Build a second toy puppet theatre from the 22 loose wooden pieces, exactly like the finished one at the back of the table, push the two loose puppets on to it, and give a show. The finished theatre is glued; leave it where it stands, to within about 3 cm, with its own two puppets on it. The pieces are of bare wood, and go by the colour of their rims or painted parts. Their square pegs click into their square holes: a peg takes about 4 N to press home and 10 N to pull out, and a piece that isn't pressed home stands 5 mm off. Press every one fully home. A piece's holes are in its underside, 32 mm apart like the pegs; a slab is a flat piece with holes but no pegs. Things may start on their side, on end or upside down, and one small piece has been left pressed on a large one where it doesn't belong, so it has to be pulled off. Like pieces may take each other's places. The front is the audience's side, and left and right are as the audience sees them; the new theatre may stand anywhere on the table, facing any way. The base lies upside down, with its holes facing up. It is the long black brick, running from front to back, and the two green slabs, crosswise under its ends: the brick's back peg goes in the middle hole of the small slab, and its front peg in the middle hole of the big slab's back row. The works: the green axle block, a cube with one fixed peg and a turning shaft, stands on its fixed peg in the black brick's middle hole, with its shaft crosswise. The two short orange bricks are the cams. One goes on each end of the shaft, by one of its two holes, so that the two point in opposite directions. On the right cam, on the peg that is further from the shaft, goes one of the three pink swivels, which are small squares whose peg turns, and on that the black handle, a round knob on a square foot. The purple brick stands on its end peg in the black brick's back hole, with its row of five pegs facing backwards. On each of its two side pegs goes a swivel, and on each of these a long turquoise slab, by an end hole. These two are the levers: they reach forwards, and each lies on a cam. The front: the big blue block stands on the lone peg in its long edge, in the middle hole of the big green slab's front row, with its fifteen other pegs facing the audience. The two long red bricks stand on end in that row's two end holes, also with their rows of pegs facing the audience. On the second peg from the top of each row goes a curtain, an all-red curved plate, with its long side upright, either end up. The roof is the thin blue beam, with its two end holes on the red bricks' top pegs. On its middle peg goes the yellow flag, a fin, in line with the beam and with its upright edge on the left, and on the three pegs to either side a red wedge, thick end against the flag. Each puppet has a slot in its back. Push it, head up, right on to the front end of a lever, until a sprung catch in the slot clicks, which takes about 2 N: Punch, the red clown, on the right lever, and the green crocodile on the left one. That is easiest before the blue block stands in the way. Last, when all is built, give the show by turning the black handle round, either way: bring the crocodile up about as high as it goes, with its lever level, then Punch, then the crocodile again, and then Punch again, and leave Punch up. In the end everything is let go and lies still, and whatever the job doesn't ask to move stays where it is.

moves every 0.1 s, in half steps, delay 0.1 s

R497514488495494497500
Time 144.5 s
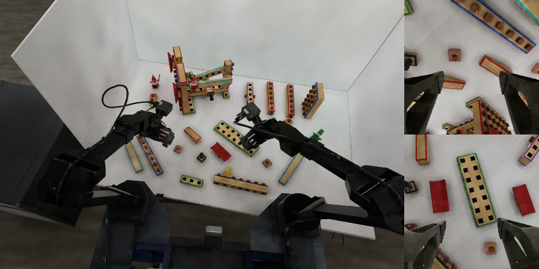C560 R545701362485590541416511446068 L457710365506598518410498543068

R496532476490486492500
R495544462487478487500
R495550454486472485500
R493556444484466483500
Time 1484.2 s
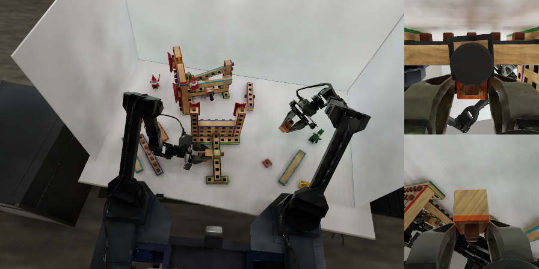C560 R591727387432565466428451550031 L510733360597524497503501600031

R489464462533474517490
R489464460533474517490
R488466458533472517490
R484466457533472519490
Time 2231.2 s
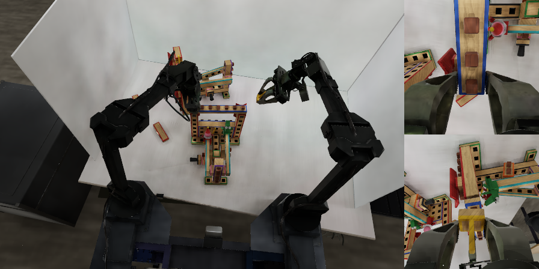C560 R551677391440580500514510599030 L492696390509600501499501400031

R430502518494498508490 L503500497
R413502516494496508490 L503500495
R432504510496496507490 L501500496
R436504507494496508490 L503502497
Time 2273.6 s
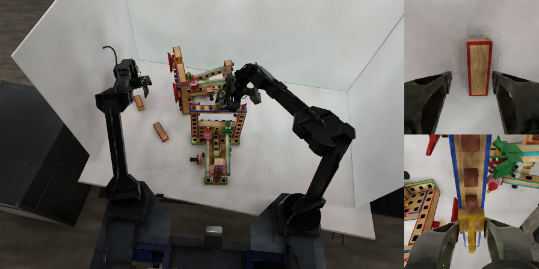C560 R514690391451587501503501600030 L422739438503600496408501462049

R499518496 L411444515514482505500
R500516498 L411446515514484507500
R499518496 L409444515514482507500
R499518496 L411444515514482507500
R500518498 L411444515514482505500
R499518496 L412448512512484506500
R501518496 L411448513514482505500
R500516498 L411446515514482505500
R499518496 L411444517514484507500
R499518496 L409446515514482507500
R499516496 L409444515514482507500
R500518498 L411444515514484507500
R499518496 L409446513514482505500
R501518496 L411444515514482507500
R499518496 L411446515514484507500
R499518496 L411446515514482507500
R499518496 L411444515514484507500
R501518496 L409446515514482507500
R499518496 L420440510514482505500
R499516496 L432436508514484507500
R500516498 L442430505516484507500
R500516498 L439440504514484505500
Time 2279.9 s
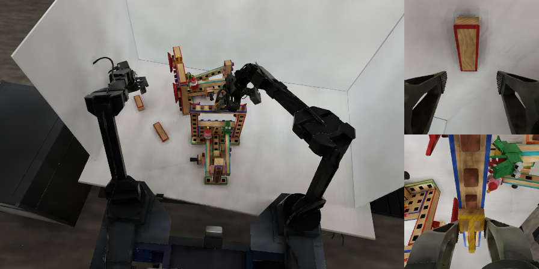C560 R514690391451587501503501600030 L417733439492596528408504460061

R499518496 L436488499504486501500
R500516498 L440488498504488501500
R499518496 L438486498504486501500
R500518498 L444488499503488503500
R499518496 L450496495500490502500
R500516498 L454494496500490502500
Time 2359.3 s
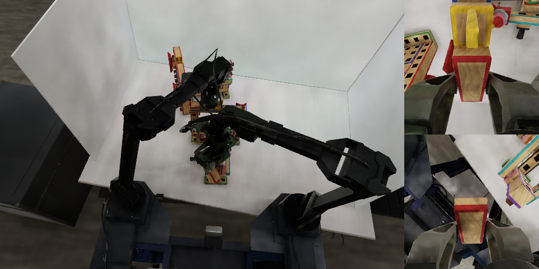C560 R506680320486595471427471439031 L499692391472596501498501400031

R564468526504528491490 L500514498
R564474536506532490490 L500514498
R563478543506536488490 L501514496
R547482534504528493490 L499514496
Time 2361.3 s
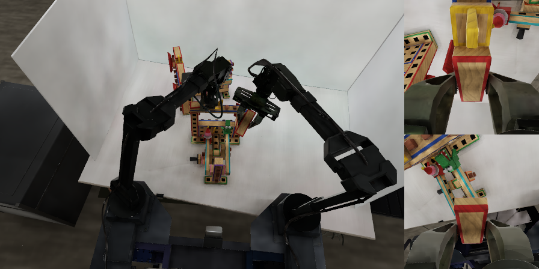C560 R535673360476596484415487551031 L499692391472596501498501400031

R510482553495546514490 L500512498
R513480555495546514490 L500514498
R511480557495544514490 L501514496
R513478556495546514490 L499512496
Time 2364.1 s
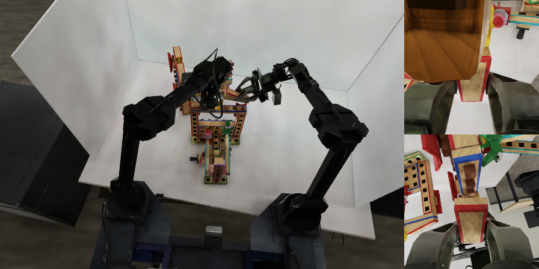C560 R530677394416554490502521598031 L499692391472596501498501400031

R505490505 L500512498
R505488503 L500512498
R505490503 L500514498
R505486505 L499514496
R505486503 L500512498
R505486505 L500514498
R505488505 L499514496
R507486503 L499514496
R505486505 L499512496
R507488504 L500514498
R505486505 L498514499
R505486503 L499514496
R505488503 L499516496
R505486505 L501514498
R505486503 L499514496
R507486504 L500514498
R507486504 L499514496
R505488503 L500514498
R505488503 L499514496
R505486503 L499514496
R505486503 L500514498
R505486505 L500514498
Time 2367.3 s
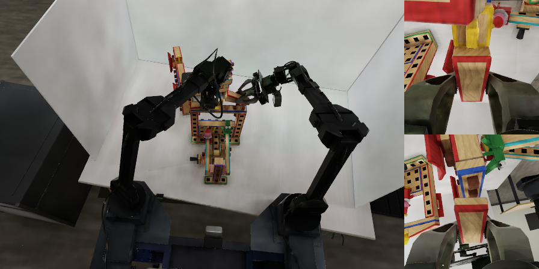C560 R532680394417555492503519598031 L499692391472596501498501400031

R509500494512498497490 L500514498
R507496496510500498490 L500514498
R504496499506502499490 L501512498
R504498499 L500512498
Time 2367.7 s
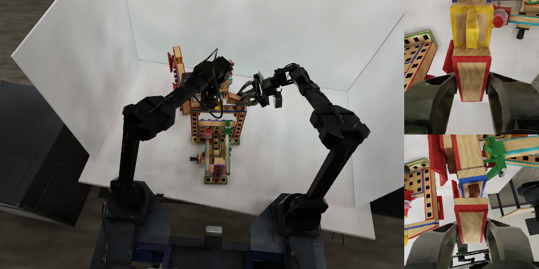C560 R533682393418557493502516599031 L499692391472596501498501400031

R502500500 L500514498
R502502500 L500514498
R501502498 L500514498
R500502500500500500490 L499514496
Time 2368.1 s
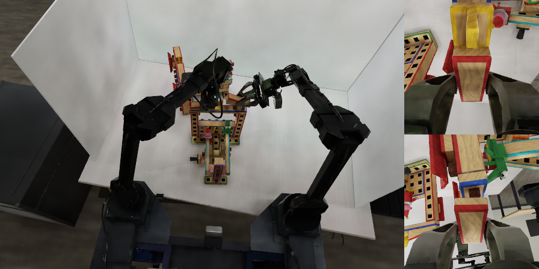C560 R533683393418557494503515599031 L499692391472596501498501400031

R500502500 L501512498
R500504500 L500514498
R500504500 L500514498
R502506500 L500512498
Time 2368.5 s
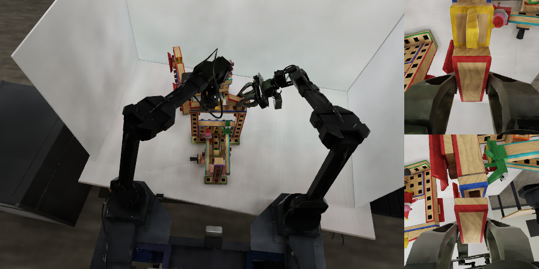C560 R533684393418557494503515599031 L499692391472596501498501400031

R501506498 L499512496
R502508500 L500512498
R500508500 L500514498
R500506500 L501514496
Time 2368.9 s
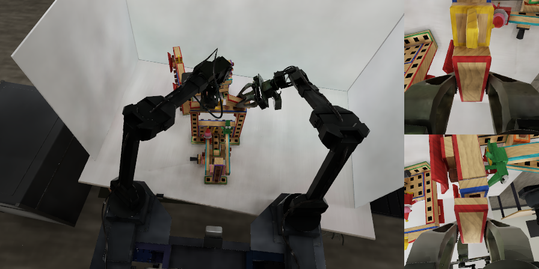C560 R533685393419558494503515599031 L499692391472596501498501400031

R500504498 L499514496
R500500500 L500512498
L500512498
L500514498
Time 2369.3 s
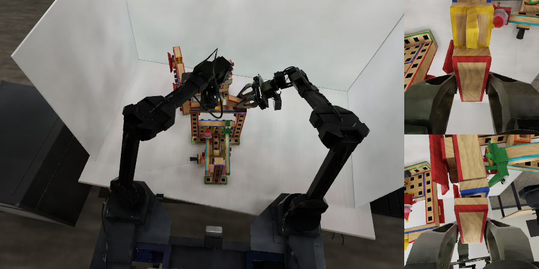C560 R533685393418557494503515599031 L499692391472596501498501400031

L500512498
R504512499498500499490 L501514496
R505524495493500497490 L499514496
R496520491494498499490 L501514496
R488516484496496499490 L500512498
R483512481 L500516498
R479508480 L500514498
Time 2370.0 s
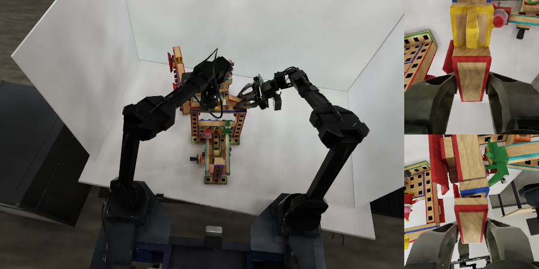C560 R533685393418556494503515599031 L499692391472596501498501400031

R474510475496494499490 L499514496
R471508474496492499490 L500514498
R467508471496492499490 L500512498
R460506468496490499490 L501516498
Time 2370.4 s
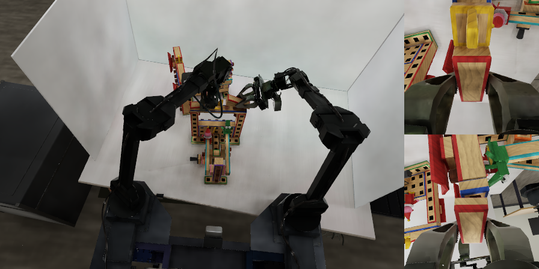C560 R533685393417556495504515599031 L499692391472596501497500400031

R467510471497490497490 L499514496
R473510473501490494490 L500514498
R481514480504492489490 L500514498
R486510485507494488490 L501514496
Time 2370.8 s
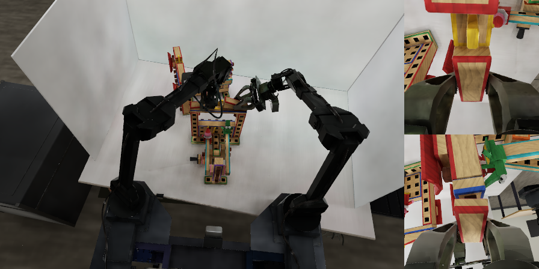C560 R530686391419558494503514599031 L499692391472596501497500400031

R486512485509494488490 L500512498
R491512486509494488490 L500514498
R491512486511494485490 L500514498
R491510488511496485490 L499514496
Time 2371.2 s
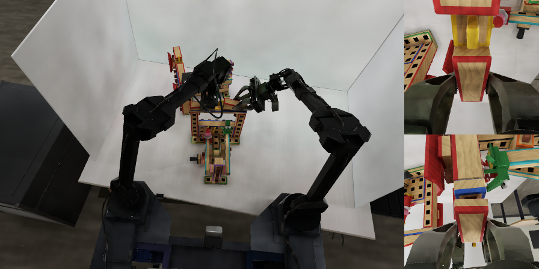C560 R530687391423563497503508600031 L499692391472596501497500400031

R493510489508494490490 L499514496
R496506491506492492490 L501512498
R496506493504492493490 L499514496
R498506492504490493490 L500514500
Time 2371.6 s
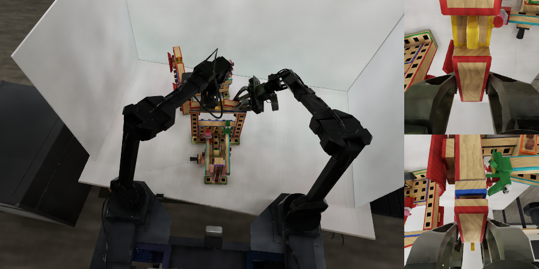C560 R530688391426567500503504600031 L499692391472596501497500400031

R499504496506490492490 L500512498
R503508495508490492490 L498514499
R503510495506496492490 L500514498
R504512493502500491490 L500512498
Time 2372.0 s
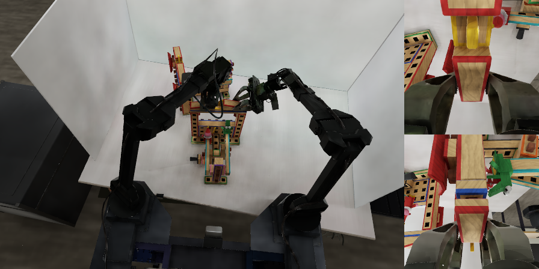C560 R530688391427568500501502600031 L499692391472596501498500400031

R504510493502504491490 L500514498
R505512495501506494490 L500512500
R506510499501508494490 L500512498
R506512499501510494490 L500512498
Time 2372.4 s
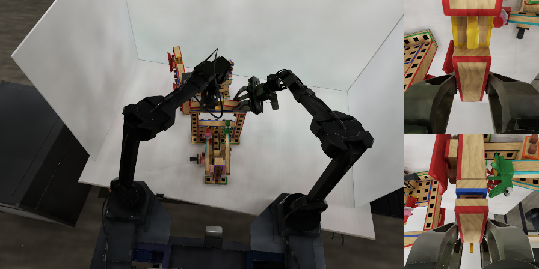C560 R530688391429570503503499600031 L499692391472596501497500400031

R506514501499506494490 L500512498
R506516501497500497490 L501512498
R506516501497496497490 L498514499
R507518503497494497490 L500512498
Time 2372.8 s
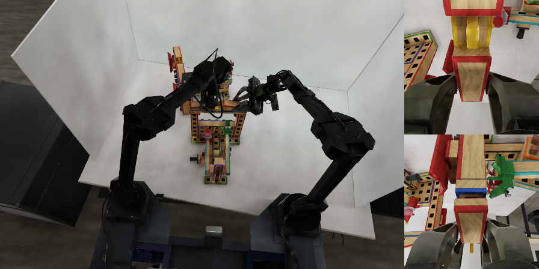C560 R530688391429571505504498600031 L499692391472596501497500400031

R507532494495496495490 L499514496
R512546489492496492490 L500514498
R515554486489496490490 L500512498
R516562482489496488490 L500514498
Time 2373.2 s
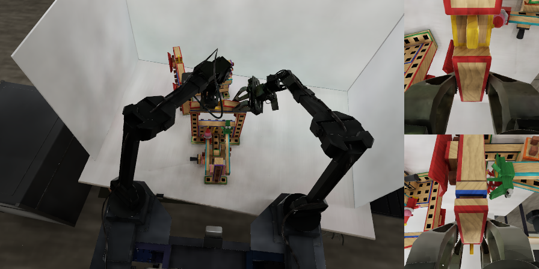C560 R530689391429571503503499600031 L499692391472596501498500400031

R516564482489496488490 L501514498
R520572481489496486490 L500512498
R520572479487496487490 L498514499
R517570477487496487490 L500512498
R517570477489496486490 L498514499
R520570479489496486490 L500514498
R515552486491498490490 L501514498
R513534493494500493490 L500514498
R508518498499500496490 L501514498
R503500503502500500490 L501516498
R503502503 L500512498
R504508501 L500514498
R504508501 L500514498
R502506500 L498512499
R502506501 L500514498
R504508501 L500514498
R502508500 L500514498
R505506503 L499516496
R504508501 L500512498
R504508501 L500510498
R504508499 L500512498
R504506501 L500514498
R502504500 L500512498
R502506500 L500512498
R502506500 L500514498
R504504501 L500512498
R504506501 L500514498
R505508503 L500514498
R504506501 L500512498
R504506501 L500514498
R504506501 L500514498
R504506501 L500512498
R504506499 L500512498
R505506503 L500514498
R504506501 L500512498
R504508501501500498525 L500514500498500500525
R504508499500500498525 L500512498498500500525
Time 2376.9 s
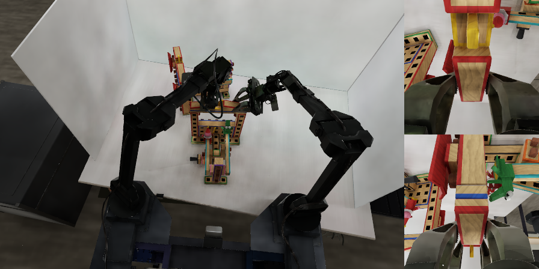C560 R530690391429571503503499600033 L499692391472596501498500400033

R504504501502502500521 L500512498498502500520
L500506498
L498506499
L498504499
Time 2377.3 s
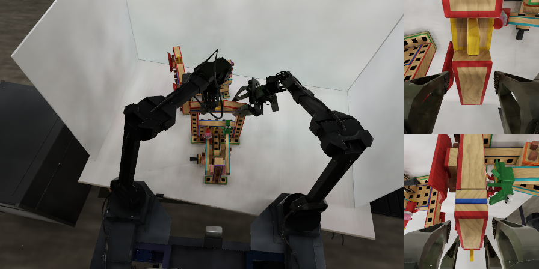C560 R530691391430571503503499600054 L499693391472596500498500400054

L498506499
L498506499
L496502501
R499470504 L502480500
R499444504504500499500 L508456498
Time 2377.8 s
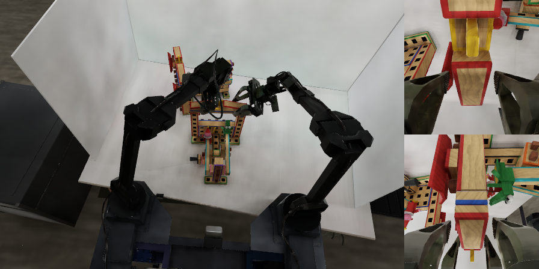C560 R531691391430571503503499600055 L499693391472596500497499400054

R502412508 L509428504502500500486
R506394507508498498500 L511414504502502501486
R515422503510496498500 L502434500497504497492
R524454498513494493500 L494456493494506493500
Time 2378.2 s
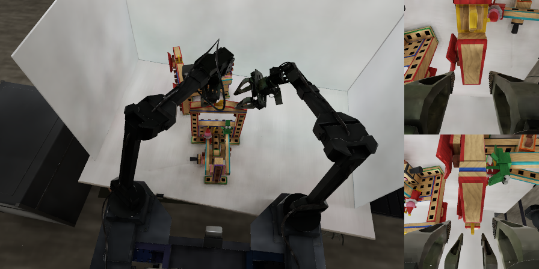C560 R531679391430571504503498600055 L500682391471596499497498400041

R532474497512494491500 L486470493493506489500
R532480495514492491500 L480466494495504487500
R534482494514492491500 L477462491495502487500
R526486496511496493500 L481472490496502491500
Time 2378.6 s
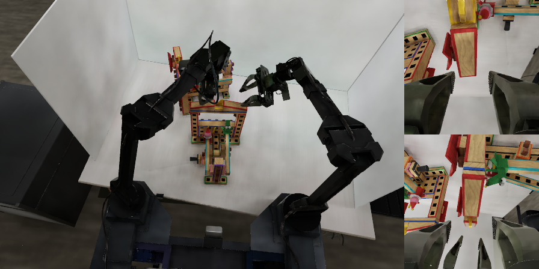C560 R536675390433574506499491600055 L498678389476597494493493401041

R523494493510494491500 L481484490495502489500
R529500491510492491500 L482492486493504487500
R532500488512492489500 L482496484492504485500
R534502488512492489500 L478498485492504483500
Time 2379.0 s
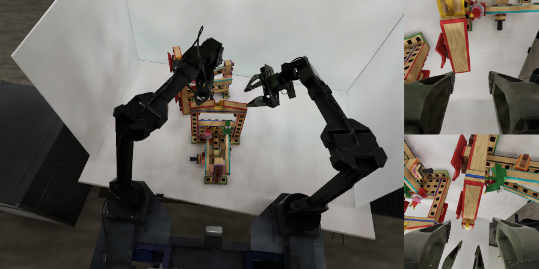C560 R541674388437577508494485599055 L495677387482598490490488401041

R532502488512492489500 L482496484492504483500
R533502492512492489500 L481498482494504483500
R533504490512492489500 L483500481494502483500
R532506488509490488500 L483500479494502483500
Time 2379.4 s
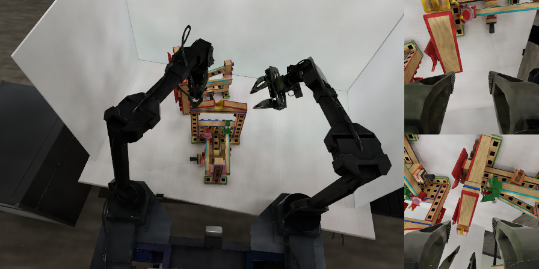C560 R546674386441580510488478597055 L492678384490598484485483403041

R532506488509492488500 L483502479494502483500
R532506488511492487500 L481500482496500482500
R534504488511492487500 L485500479496500482500
R532506488509490488500 L487502478496500482500
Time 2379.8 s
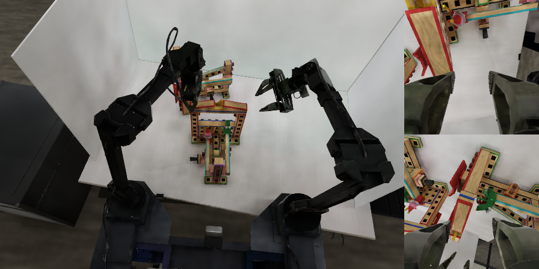C560 R552675384446583513481473594055 L490680381500598479482480404041

R534506488509490488500 L487502478496500482500
R534506486509490488500 L488502476496500482500
R532504488509490488500 L486504476495498481500
R523506493504494493500 L491500486499498486500
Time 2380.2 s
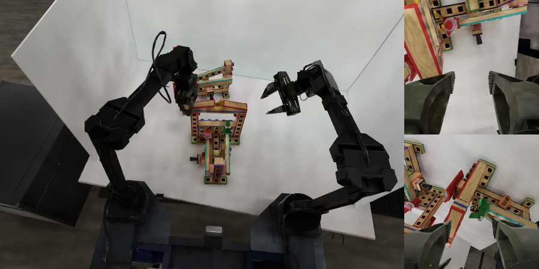C560 R557676381451586514473469591055 L488681377510597476479478405041

R521506493504494493500 L494500485499498488500
R526506488506492490500 L494502481499498486500
R532506486507492488500 L493502479500498482500
R534506486509490486500 L489504478498496482500
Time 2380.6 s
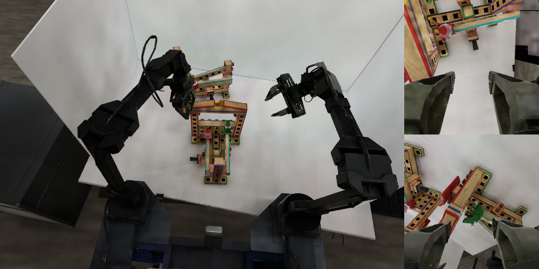C560 R561677379454588515467467589055 L486682374518595474477478405041

R534508486507490486500 L491506478498494482500
R521506491504494491500 L496504484499496488500
R522506491504494491500 L494504485501496487500
R525508486506490488500 L496506482498496484500
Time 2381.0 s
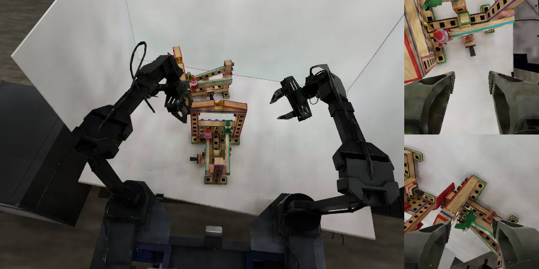C560 R566678377459590517460466585055 L485683371527593473476479405041

R529510485505490486500 L495506481500494482500
R533510484505490486500 L494506481500494482500
R534508486505490486500 L494506481500492482500
R523506493504494491500 L495504487501494487500
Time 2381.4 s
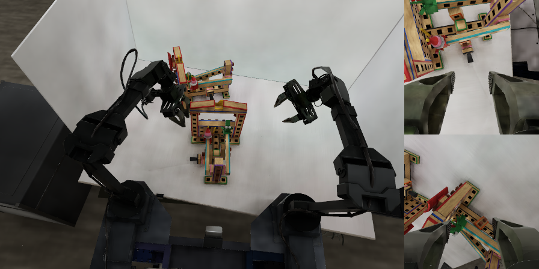C560 R570679374464592517453466581055 L484684367536589473476481405041

R520508489502494491500 L497506488502494489500
R525510486504490489500 L499508486503492487500
R529508483505488486500 L498512484502492483500
R531510484505490486500 L498512482502490483500
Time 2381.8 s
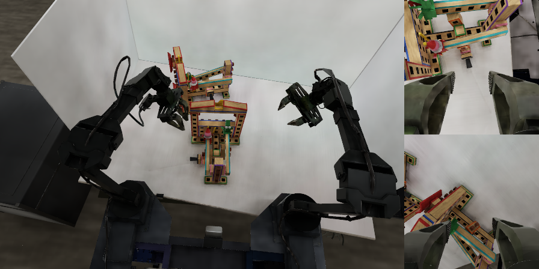C560 R574679371468593518446467578055 L484685365544586475477484404041

R531508484505490486500 L498512482500490484500
R522508489502494491500 L499508488499492488500
R522508489500494492500 L500512492501492487500
R524510486502490489500 L500516492501492487500
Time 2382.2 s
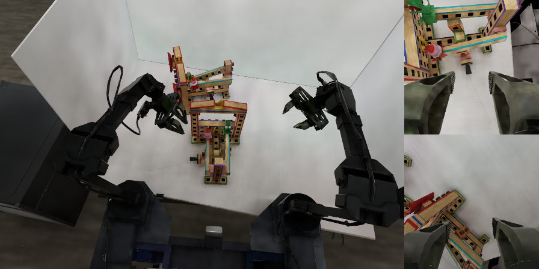C560 R578680368473594519440468573055 L483687362552582478480487403041

R528512481501488487500 L500520490503490485500
R530510481501490485500 L499520488503488485500
R531508483501490487500 L500520490502488483500
R528512481501488487500 L501524494503488485500
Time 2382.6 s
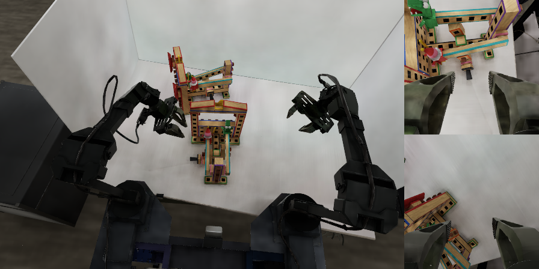C560 R582681365478596519433471569055 L483690360560578482483491402041

R529510483501490487500 L501532494503488485500
R526510481501490487500 L501534498503486487500
R528510481501490485500 L501536496501486487500
R526512481499490488500 L501536498501486487500
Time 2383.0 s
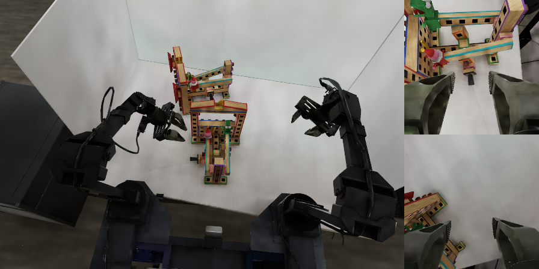C560 R586682361484597519427475563055 L483694359567573488488495401041

R524510486500492490500 L499530496500490490500
R520510489498492492500 L500532498498492492500
R520510487498492490500 L499538496497492495500
R519510485498494490500 L500542498497492497500
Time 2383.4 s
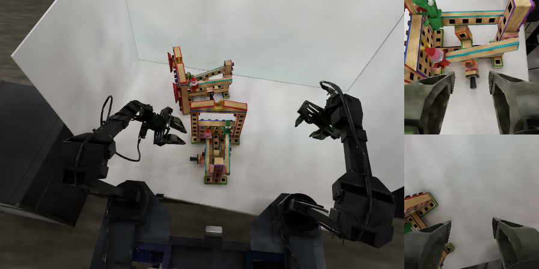C560 R590683358488597519422479559055 L484699359572569493492498400041

R517508486498492490500 L498542500498492499500
R520508487498492490500 L498542499495492497500
R520508489500492492500 L498542499497492497500
R522510487498494492500 L500542498497494497500
